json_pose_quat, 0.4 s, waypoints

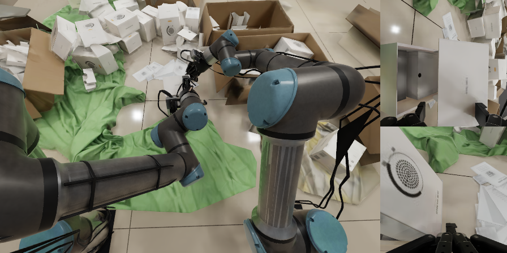R 700 6 84, -4 67 -74, 99 12 5, 0. L 561 0 171, 83 9 -55, 54 6 84, 74. Camera 69 1 751, 46 -2 -89, -3 -100 1
{"right": {"position": [0.700, 0.006, 0.084], "rotation": [0.251, -0.613, -0.705, -0.254], "gripper": 0.000}, "left": {"position": [0.561, 0.000, 0.171], "rotation": [0.320, 0.586, 0.656, 0.353], "gripper": 0.074}}

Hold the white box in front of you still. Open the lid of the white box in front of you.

{"right": {"position": [0.698, 0.007, 0.082], "rotation": [0.254, -0.613, -0.705, -0.251]}, "left": {"position": [0.594, 0.006, 0.197], "rotation": [0.274, 0.608, 0.679, 0.306]}}
